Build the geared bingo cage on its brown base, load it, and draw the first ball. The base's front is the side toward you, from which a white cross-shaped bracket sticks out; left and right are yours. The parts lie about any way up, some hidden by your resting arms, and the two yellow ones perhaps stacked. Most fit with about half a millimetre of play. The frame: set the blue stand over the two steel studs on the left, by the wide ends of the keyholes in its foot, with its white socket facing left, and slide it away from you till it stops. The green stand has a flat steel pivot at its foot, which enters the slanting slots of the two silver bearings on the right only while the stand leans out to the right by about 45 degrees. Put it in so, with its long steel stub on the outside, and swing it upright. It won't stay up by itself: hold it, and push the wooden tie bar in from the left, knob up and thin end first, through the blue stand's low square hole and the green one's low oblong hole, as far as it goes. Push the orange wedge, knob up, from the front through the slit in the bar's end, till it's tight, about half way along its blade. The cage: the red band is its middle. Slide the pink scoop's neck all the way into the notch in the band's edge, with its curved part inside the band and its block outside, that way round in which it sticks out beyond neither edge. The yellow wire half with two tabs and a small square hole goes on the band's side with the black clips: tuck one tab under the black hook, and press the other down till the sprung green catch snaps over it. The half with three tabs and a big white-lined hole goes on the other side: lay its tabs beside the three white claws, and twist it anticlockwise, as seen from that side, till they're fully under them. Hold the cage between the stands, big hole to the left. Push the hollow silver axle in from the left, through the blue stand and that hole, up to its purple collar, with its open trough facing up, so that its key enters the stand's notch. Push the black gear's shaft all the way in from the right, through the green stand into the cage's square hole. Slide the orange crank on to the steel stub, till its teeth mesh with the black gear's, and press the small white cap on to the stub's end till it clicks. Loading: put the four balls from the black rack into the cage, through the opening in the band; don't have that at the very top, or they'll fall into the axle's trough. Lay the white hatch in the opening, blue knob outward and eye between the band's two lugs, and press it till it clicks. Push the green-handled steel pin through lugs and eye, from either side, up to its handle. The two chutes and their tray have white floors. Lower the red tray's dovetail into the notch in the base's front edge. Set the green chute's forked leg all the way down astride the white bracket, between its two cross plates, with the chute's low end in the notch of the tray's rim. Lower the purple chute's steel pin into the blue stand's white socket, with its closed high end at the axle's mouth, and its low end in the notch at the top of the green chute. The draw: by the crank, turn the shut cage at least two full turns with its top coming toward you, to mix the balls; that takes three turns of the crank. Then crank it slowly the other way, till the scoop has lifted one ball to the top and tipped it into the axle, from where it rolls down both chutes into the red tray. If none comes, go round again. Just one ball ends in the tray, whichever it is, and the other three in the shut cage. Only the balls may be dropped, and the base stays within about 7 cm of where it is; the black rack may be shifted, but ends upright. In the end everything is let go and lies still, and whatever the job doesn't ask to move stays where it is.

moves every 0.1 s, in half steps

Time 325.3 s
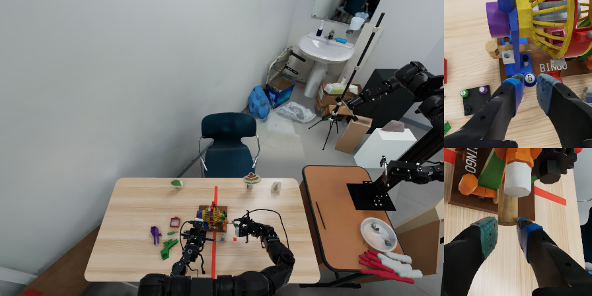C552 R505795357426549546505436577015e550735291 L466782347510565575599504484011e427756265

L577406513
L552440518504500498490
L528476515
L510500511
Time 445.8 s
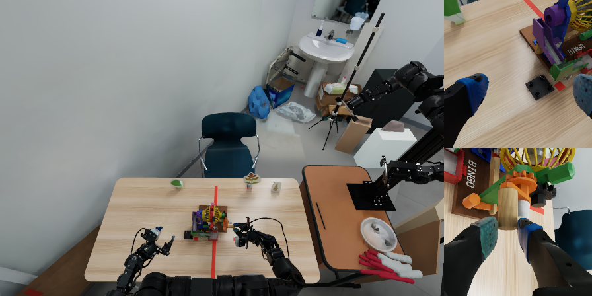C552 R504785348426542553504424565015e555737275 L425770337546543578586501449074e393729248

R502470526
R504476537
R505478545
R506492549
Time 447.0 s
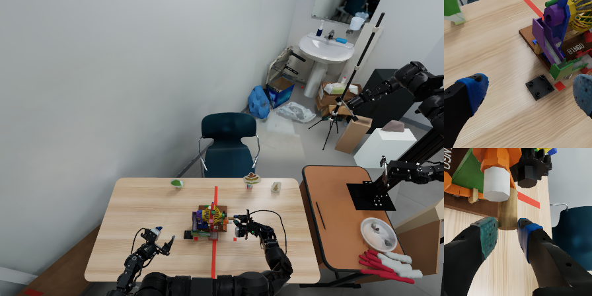C552 R505791360427540555505423563015e547742286 L425770337546543578586501449074e393729248

R498524470
R496520459
R495510455
R497494461
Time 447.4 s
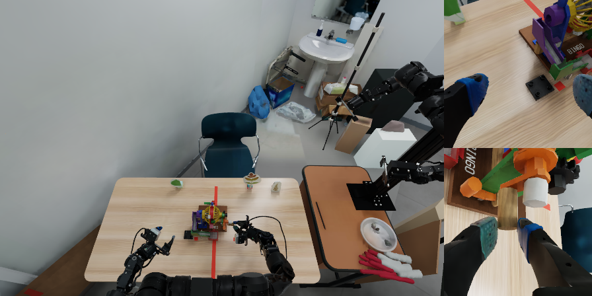C552 R504794353426541554504423564015e549742281 L425770337546543578586501449074e393729248

R499486464
R498478471
R497472477
R497466486
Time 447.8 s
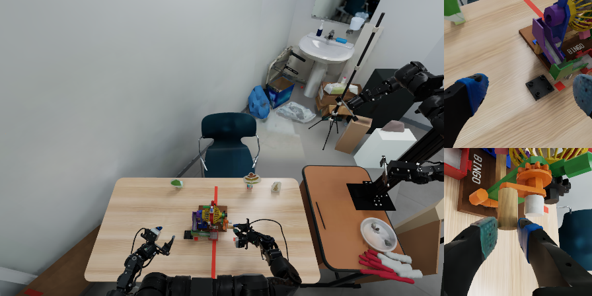C552 R504790348426541554504423564015e553739276 L425770337546543578586501449074e393729248

R499464494
R501464506
R501466515
R501474524
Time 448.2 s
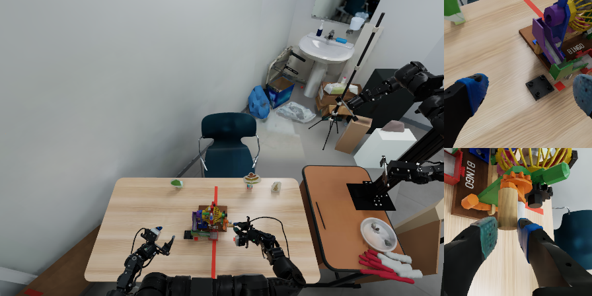C552 R504784349426542553504424565015e555737276 L425770337546543578586501449074e393729248

R503474535
R504484538
R504496541
R504510537
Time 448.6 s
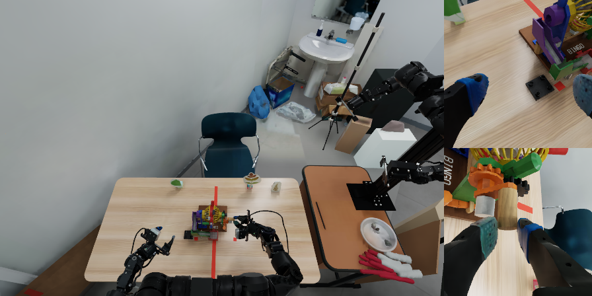C552 R504781357426540554505423564015e553738280 L425770337546543578586501449074e393729248

R502518530
R503526523
R502532517
R503536505
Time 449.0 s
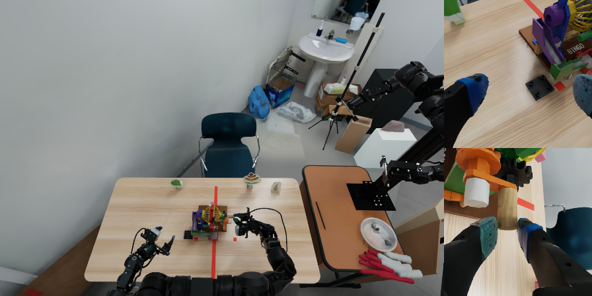C552 R505787361426540554505423564015e549740285 L425770337546543578586501449074e393729248

R501538497
R500536487
R498532479
R498522470
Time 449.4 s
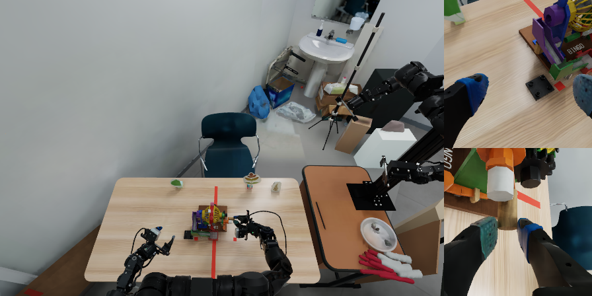C552 R505792359427540555505423563015e547742285 L425770337546543578586501449074e393729248

R496522459
R497510456
R496496459
R497486465
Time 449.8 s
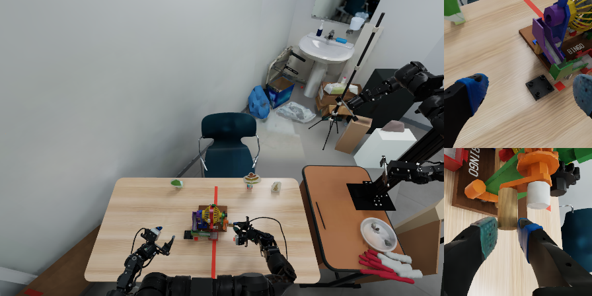C552 R504794352426541554504423564015e550741280 L425770337546543578586501449074e393729248

R497480468e519494463
R499470478e517492468
R499466485
R500464496
